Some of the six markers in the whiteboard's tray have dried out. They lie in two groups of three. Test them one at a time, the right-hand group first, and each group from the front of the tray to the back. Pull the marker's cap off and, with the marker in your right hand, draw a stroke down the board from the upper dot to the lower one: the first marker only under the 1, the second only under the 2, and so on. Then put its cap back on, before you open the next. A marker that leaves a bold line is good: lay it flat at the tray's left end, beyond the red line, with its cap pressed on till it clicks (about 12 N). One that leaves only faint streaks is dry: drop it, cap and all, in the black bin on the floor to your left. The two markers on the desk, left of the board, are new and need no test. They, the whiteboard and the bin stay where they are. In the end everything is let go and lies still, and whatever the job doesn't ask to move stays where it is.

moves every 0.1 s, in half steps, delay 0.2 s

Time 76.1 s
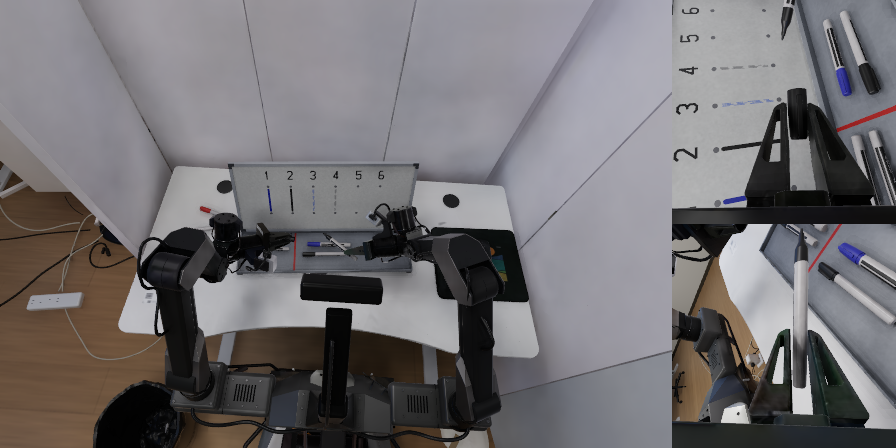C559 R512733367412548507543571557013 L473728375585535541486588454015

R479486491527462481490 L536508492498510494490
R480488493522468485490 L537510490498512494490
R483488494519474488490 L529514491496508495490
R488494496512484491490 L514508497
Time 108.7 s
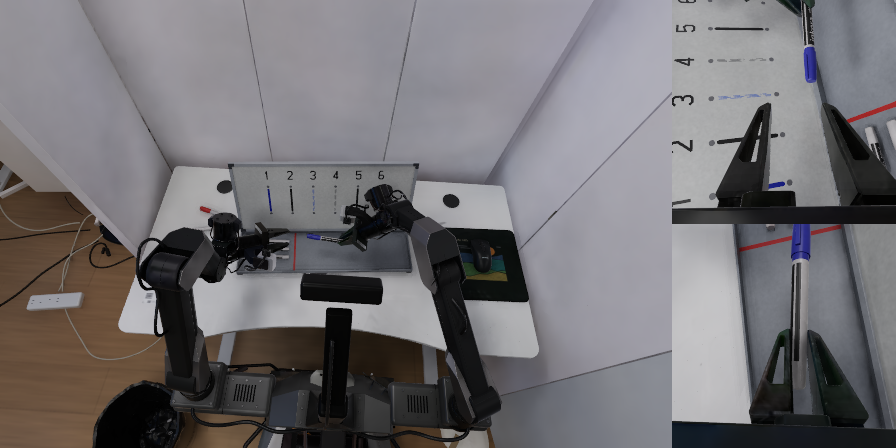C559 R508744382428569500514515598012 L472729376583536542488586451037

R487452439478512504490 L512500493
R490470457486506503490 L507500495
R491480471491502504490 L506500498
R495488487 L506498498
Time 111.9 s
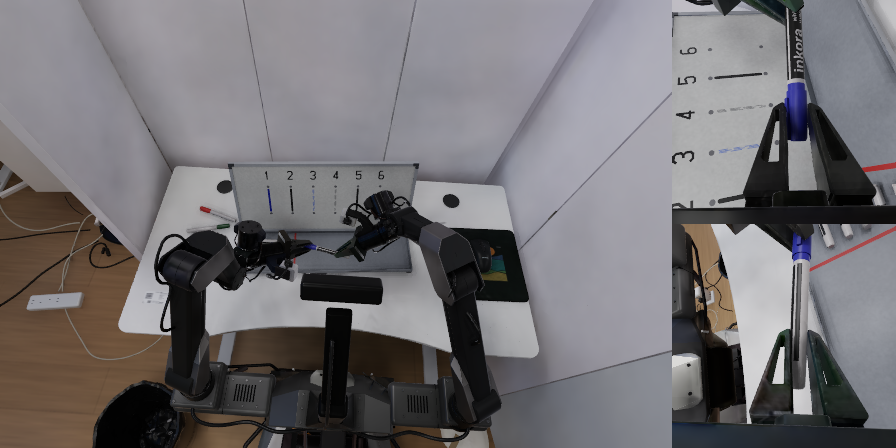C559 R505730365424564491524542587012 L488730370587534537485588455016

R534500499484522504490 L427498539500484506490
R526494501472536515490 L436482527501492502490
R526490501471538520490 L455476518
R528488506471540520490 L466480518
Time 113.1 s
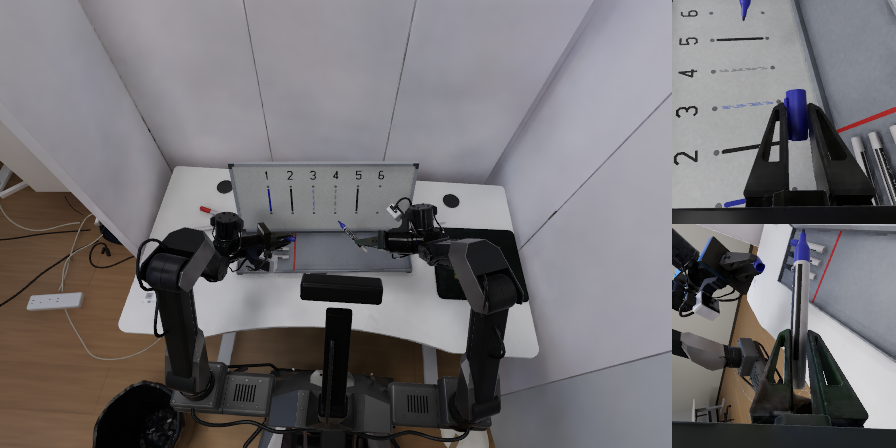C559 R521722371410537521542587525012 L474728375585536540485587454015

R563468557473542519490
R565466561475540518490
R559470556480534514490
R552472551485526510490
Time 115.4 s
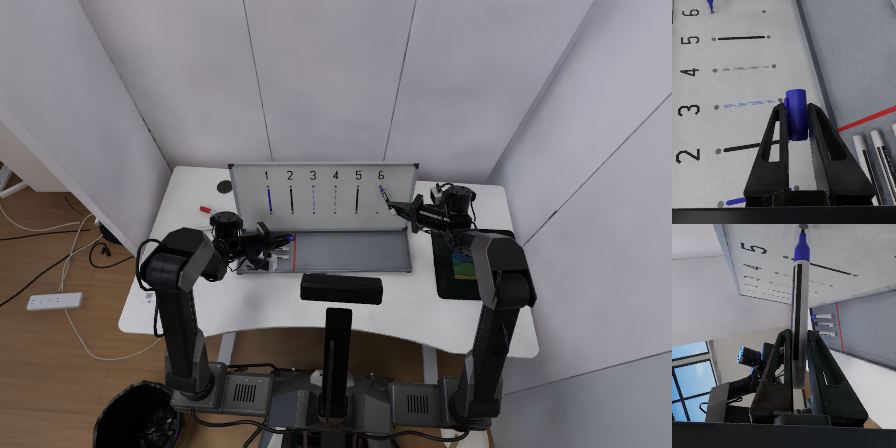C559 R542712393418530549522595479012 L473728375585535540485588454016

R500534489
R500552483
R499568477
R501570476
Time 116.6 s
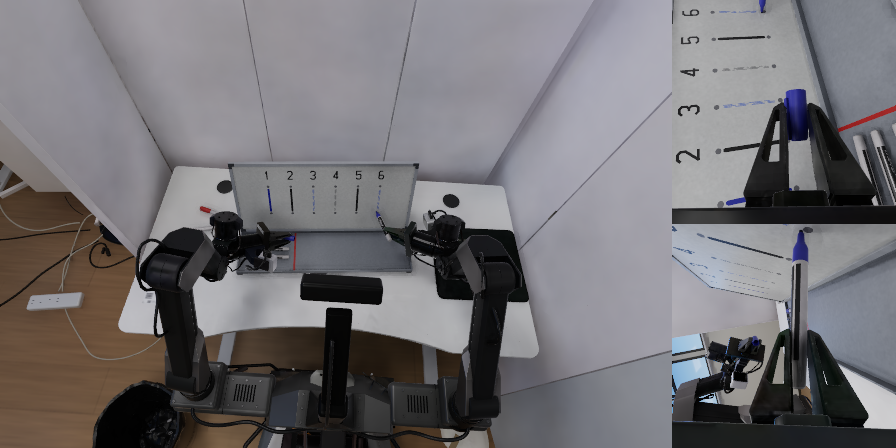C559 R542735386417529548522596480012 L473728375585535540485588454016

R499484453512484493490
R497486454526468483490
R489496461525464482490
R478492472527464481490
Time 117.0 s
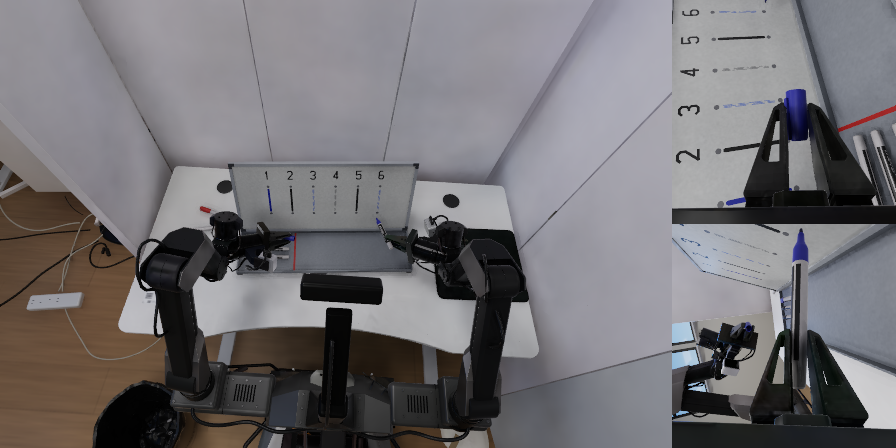C559 R542735378415530544528595488012 L473728375585535540485588454016

R461490477529462482490
R447486475529460482490
R436486478529458480490
R431484482529460480490
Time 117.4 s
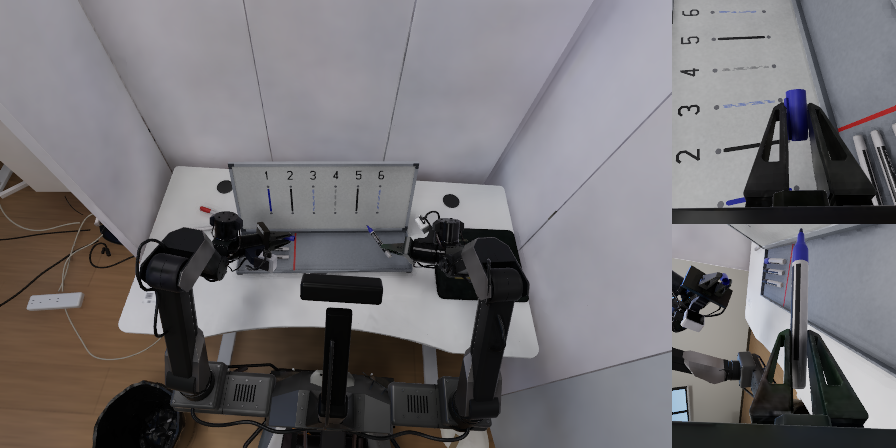C559 R538735372411536528541589517012 L473728375585535540485588454016

R428482485529460480490
R425484484529458480490
R426484486529458480490
R428486487527460481490
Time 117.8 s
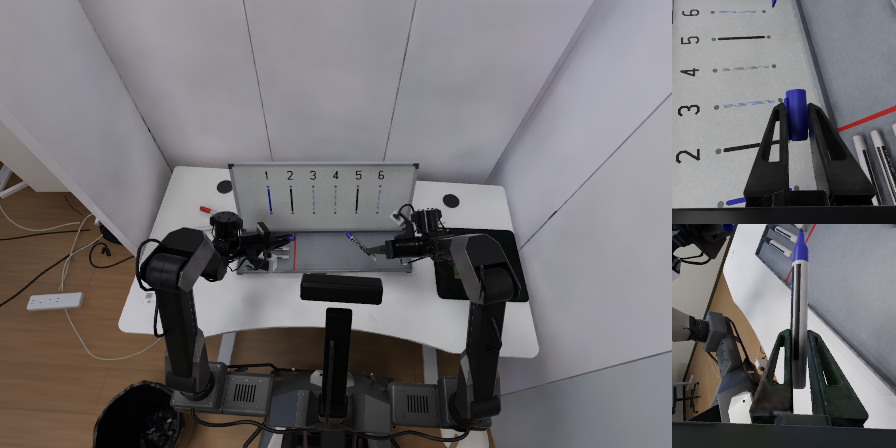C559 R527733369411544512544578545012 L473728375585535540485588454016

R436484491527460481490 L517506495499504496490
R443486490529460480490 L535510491499508492490
R458488493524468484490 L534514489497510493490
R469488493519474488490 L525518488496508495490
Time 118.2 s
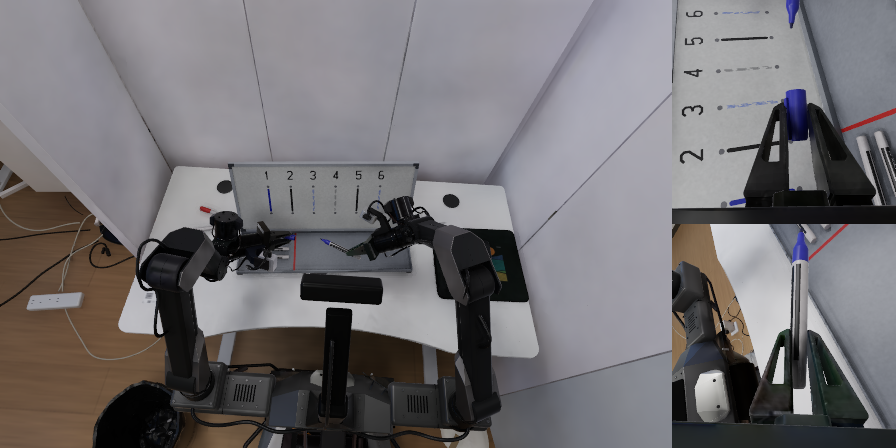C559 R513731366418557496536556575012 L475727376585533540486589456016

R483492494512482491490 L512512493497504497490
R490494497507490495490 L507508495
R495498498 L505504496
R495500498 L503502497
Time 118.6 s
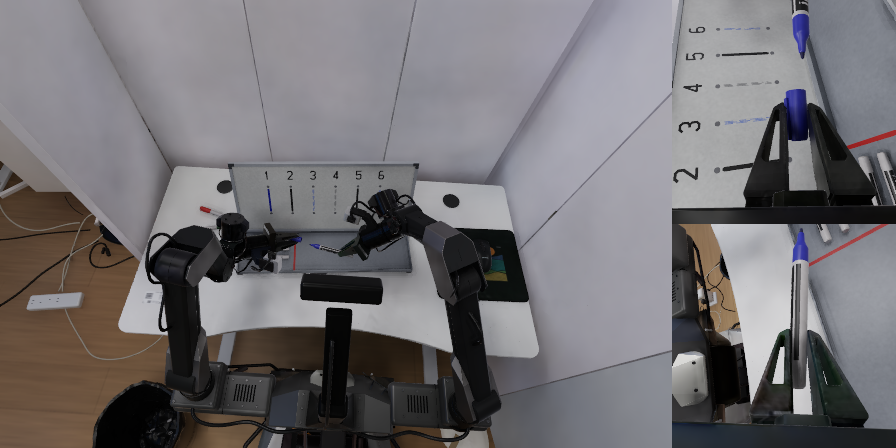C559 R508729365424564491526543586012 L478729375588531536487589456016

R497500497 L503500497
L503500497
L503500497
hold
hold
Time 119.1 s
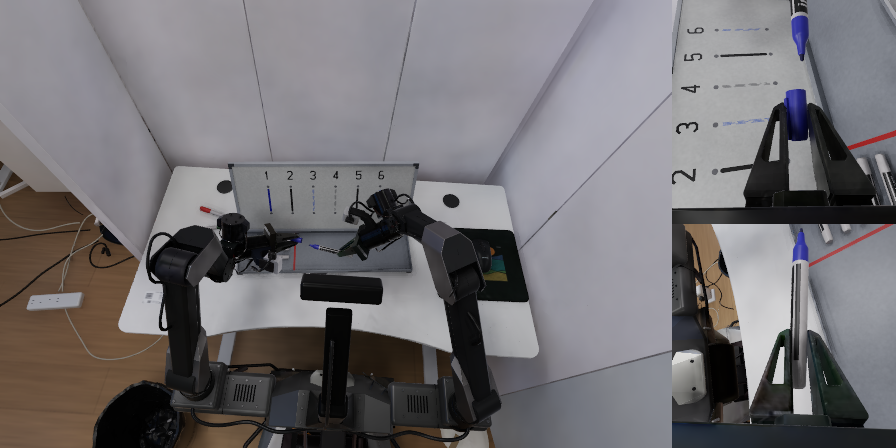C559 R507729365425565490526543587012 L478729375588531536487589455016

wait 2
L500502496
L501504491
L502504489
L502504489
L508504493
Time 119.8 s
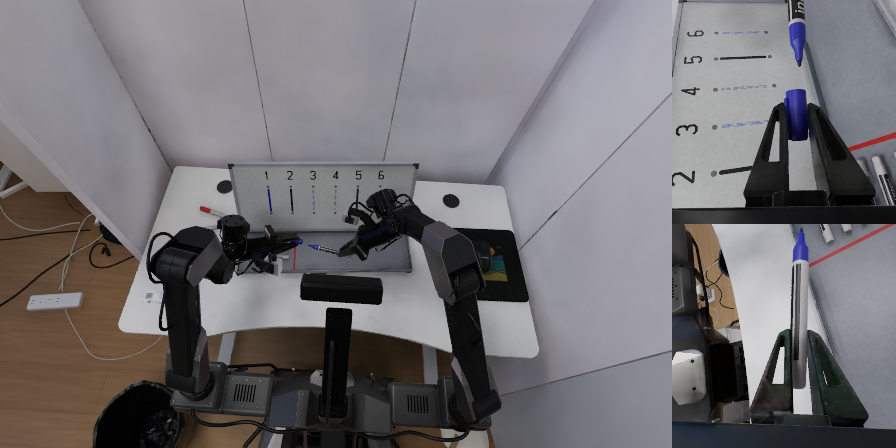C559 R507729364425565490526543587012 L479729373588531535487589455016

L511506496
L517504495
L519504495
L528500494
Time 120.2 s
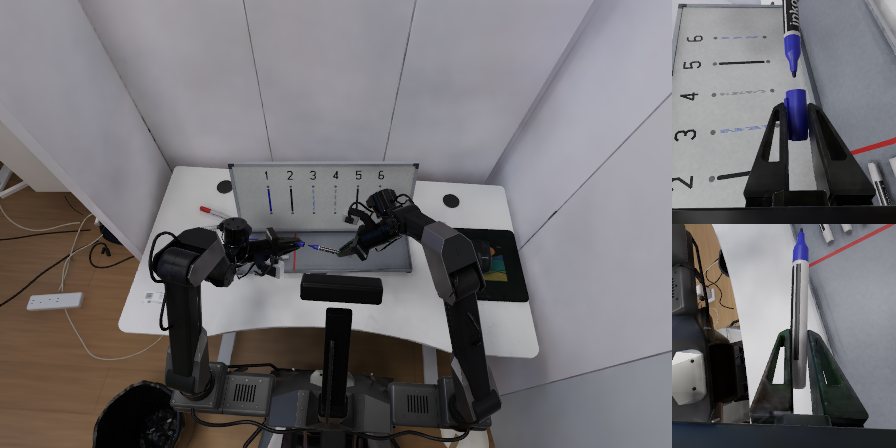C559 R507729364425565490525543587012 L480730372588530535487589455016

L535498491
R496500501 L539498489
R494500502 L539496491
R487500505 L533498491
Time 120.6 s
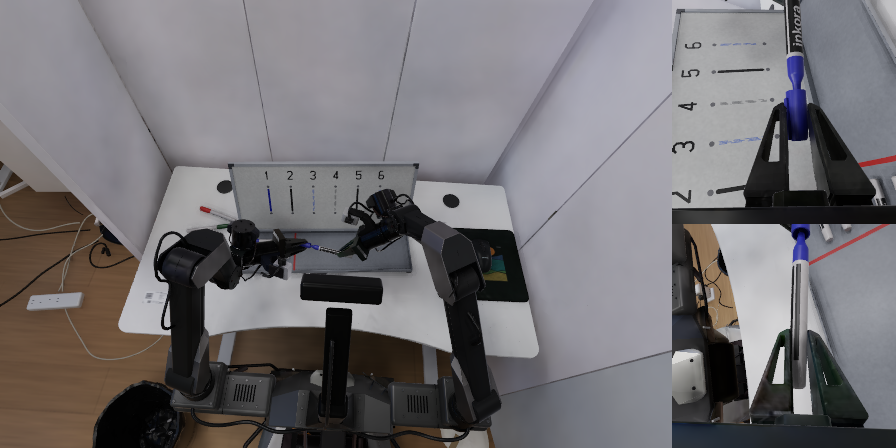C559 R507729364425566490526542587012 L486730371588531536488588455016

R480498508 L532496489
R477498507 L531494490
R474496506 L535492484502508495490
R474494504504496505490 L532488483502512495490
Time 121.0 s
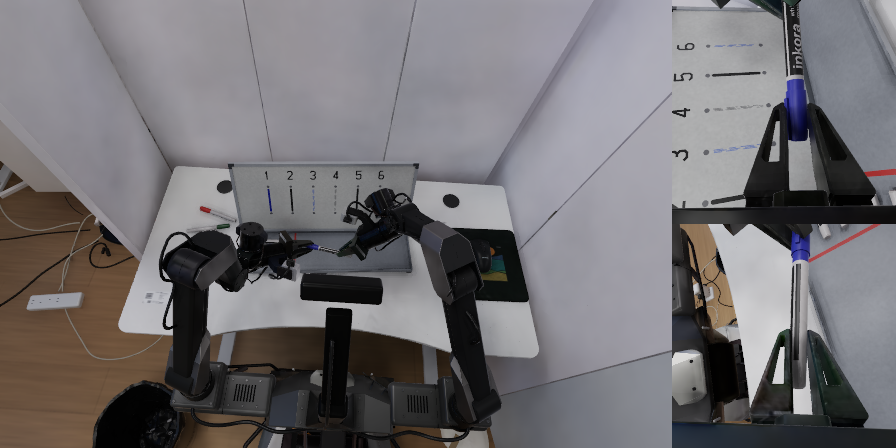C559 R507730365426567490528543586012 L489731371586533539487587453015

R473492502505496507490 L531488479502514495490
R474490499505496507490 L527488481502512495490
R475490501507496506490 L527486481502512495490
R474490499507496508490 L527486481502514495490
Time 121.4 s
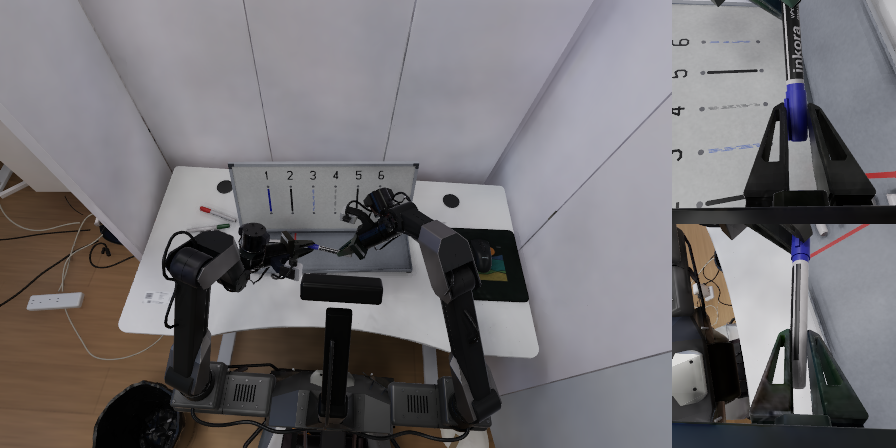C559 R507731366427568490529544585012 L490732371585534540488587452015

R474490499507496508490 L526488479502514495490
R475488501507494506490 L526486479502512495490
R473488502507494506490 L527486481504512494490
R472490500506496509490 L527486481503512497490
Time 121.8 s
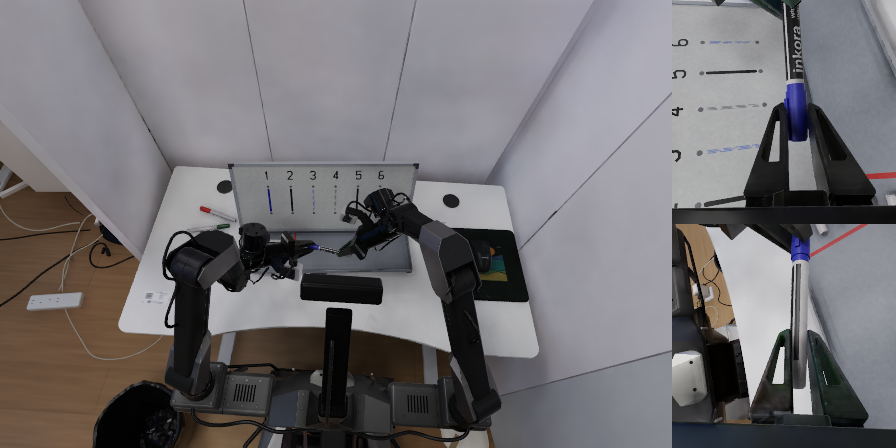C559 R507731366427568490530544585012 L490732371585534540488587452015

R474490499506496509490 L526488479503514497490
R474490499506496509490 L526486479502514495490
R475488501507496508490 L527484481504512494490
R475488501507494508490 L527484481504512494490
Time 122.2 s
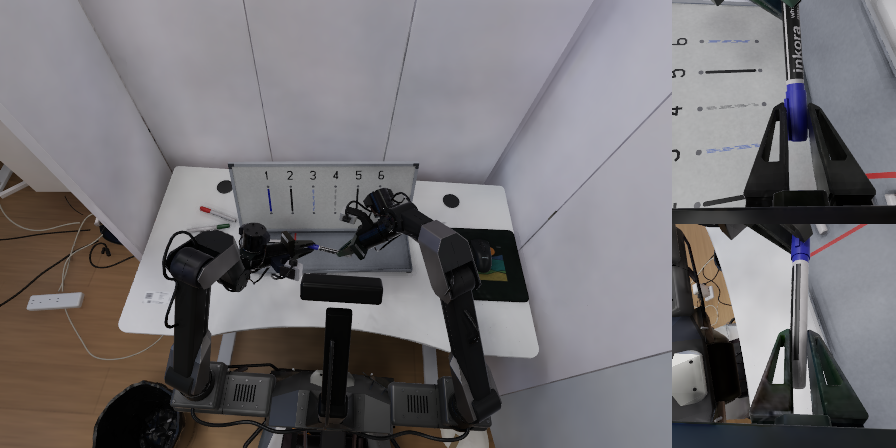C559 R507731366428568490530544585012 L490732371585534540488587451015

R473488502507494508490 L526486479505512496490
R474488499506496509490 L526486479505514496490
R474490499506496509490 L526486479502514495490
R474488499506496509490 L526486479502514495490
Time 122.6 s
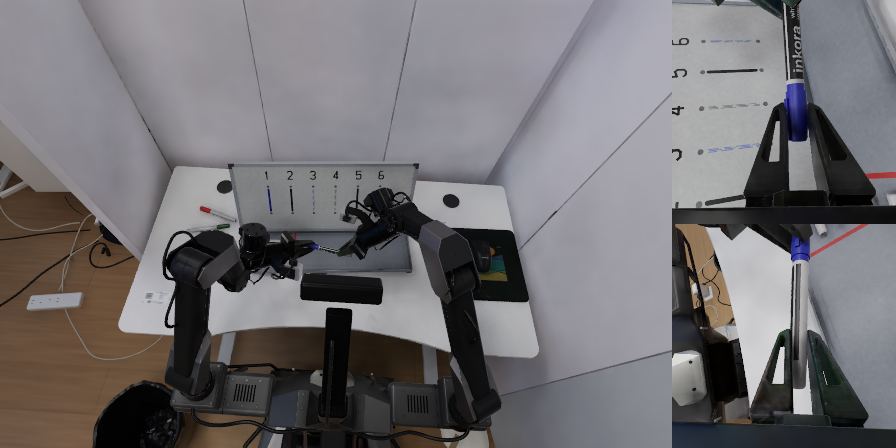C559 R507731366428568490530543585012 L490732371585534540488587452015

R475488501507494508490 L527486481502512495490
R475488501507494508490 L527486481502512495490
R489488498505496507490 L513486484502514495490
R503488492505496507490 L499486487502514495490
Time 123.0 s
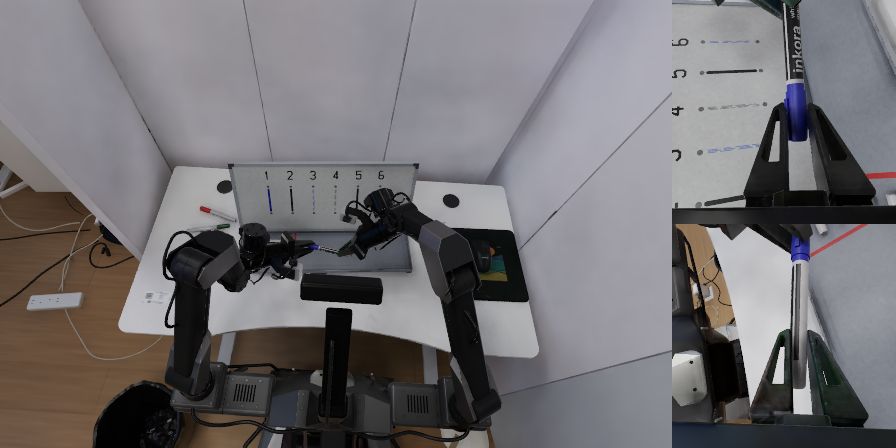C559 R507731366427568490530544585012 L490732371585534540488587452015

R502488495507496506514 L500486489503510497490
R501492502506498504514 L501490497504504499490
R499496503503500503510 L500494500
hold
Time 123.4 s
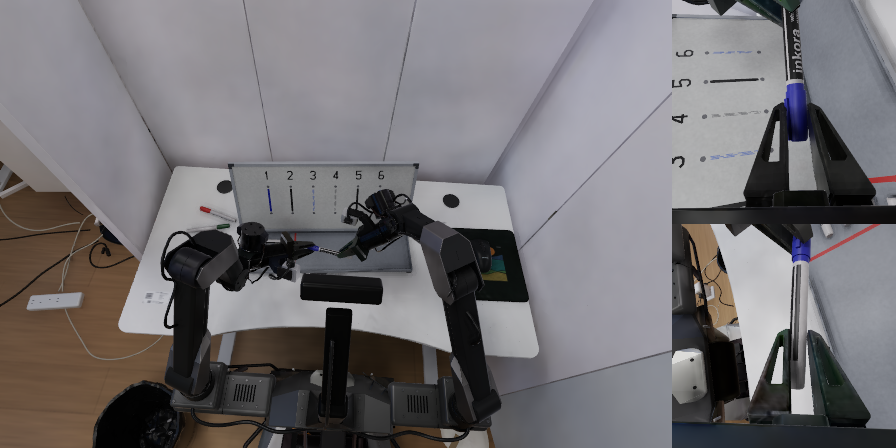C559 R507730364426566490527543586019 L490731370588532535487587453015

hold
hold
R516486502 L487498505
R529476504 L475500508
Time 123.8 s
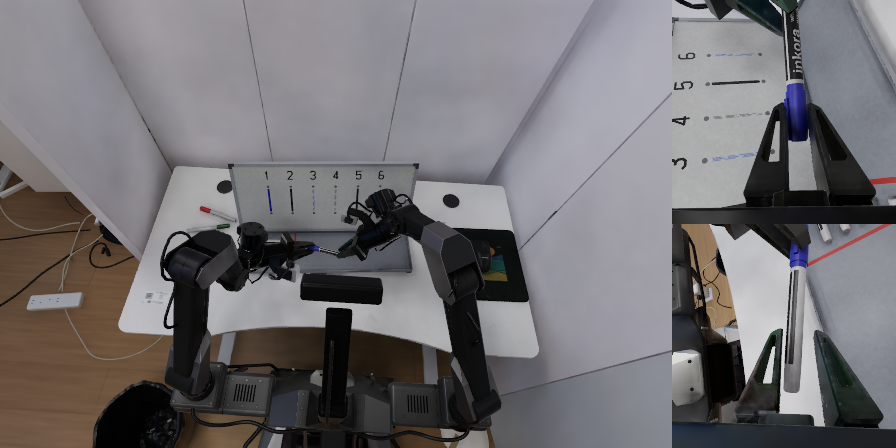C559 R507729365425566491526542587024 L490731369588532535487587453015

R568464477 L445502517
R594458450 L421506524
R609454434 L385498530493478498490
R607458432 L363488528489464498490
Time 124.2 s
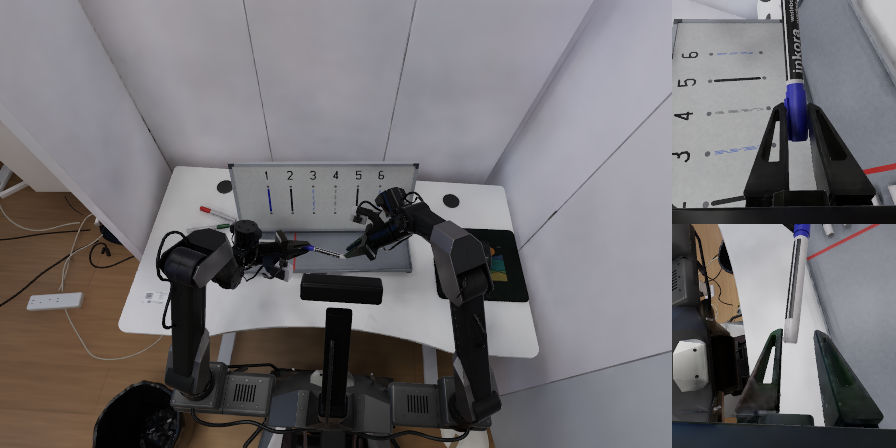C559 R515724362425565491525541588024 L485731370589531532486588455015

R590468443 L351482515487458499490
R574474454 L348482508486456497490
R548482470 L350484496486458497490
R531490481 L349488488486456497490
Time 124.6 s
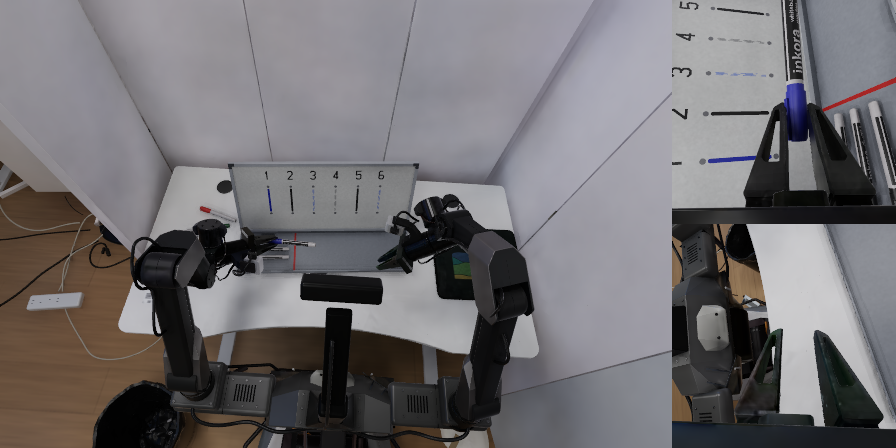C559 R534716350425566491525540588024 L460729374582533547497584446015

R513496490 L350488479487456499490
R506500493 L352490472487456499490
L352492463487456499490
L354496456487456499490
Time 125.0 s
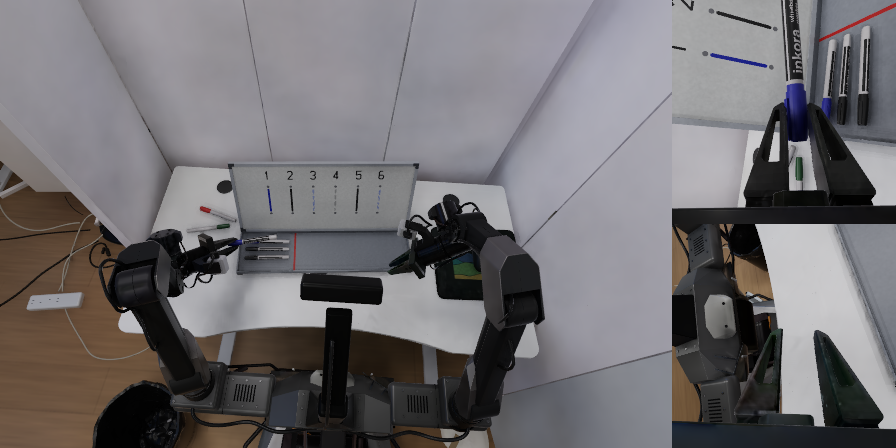C559 R539715347425566491526541587024 L436728371570537561512578439015

L356498449487456499490
L358500444487456499490
L363506436486454497490
L365510430485454495490
